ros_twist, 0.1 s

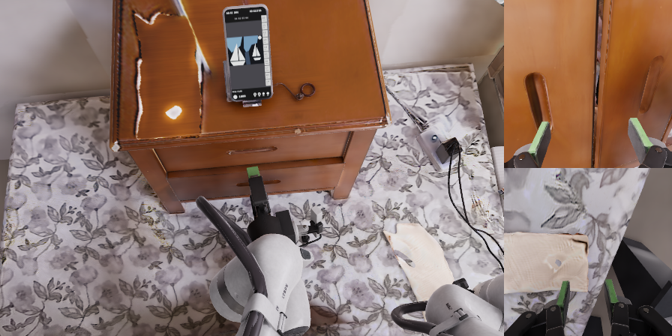R 238 -447 71, -4 6 -100, -94 -35 1, 40. L 496 18 301, 92 19 -33, -33 -7 -94, 85. Camera 147 -17 1348, 34 4 -94, -1 -100 -4

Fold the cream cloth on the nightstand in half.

right_twist: {linear: {x: -0.003, y: -0.002, z: -0.067}, angular: {x: 0.00, y: 0.00, z: 0.00}}
right_gripper: {position: 0.040}
left_twist: {linear: {x: 0.000, y: 0.000, z: 0.000}, angular: {x: 0.00, y: 0.00, z: 0.00}}
left_gripper: {position: 0.086}
